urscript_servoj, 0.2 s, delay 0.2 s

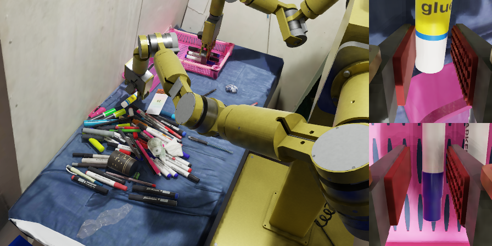R joints -58 89 -128 95 16 -113 -139, 518 -302 26, 14 0 -99, 1 -100 0, 24. L joints -146 -114 148 -31 -31 56 -127, 669 1 26, 35 -29 -89, 90 -16 41, 24. Camera 119 747 865, 29 -61 -74, -91 -43 0
servoj([-1.0142, 1.5594, -2.2300, 1.6542, 0.2840, -1.9700, -2.4300]) # right
rq_move(180) # right
servoj([-2.5426, -1.9824, 2.5845, -0.5441, -0.5410, 0.9855, -2.2226]) # left
rq_move(181) # left

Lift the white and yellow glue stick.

servoj([-0.9909, 1.5655, -2.2239, 1.6643, 0.2958, -2.0016, -2.4248]) # right
rq_move(177) # right
servoj([-2.5405, -1.9445, 2.5874, -0.6395, -0.5408, 1.0461, -2.2459]) # left
rq_move(205) # left
